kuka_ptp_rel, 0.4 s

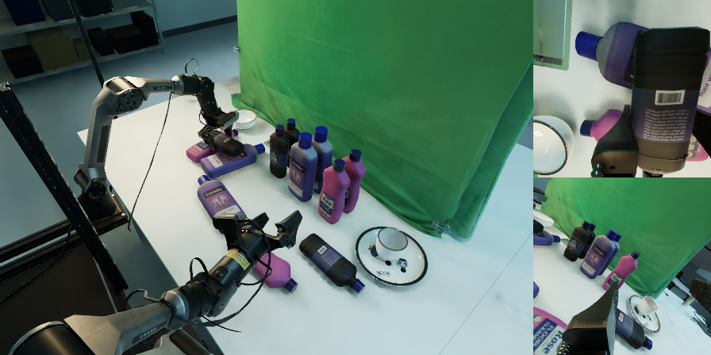R joints 16 57 -10 -5 -47 -35, 287 -212 231, 96 27 -2, 23 -77 59, 99. L joints 6 119 -95 -12 64 90, 439 295 69, 12 -18 -98, -98 -19 -8, 71. Camera -8 -550 771, 45 58 -68, 79 -61 0

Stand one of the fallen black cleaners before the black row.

R: PTP_REL {A1 3.35, A2 0.05, A3 -0.80, A4 -9.76, A5 -6.38, A6 -3.79}
L: PTP_REL {A1 0.08, A2 -0.05, A3 -0.20, A4 0.02, A5 0.14, A6 0.02}
L: GRIP(29.5)
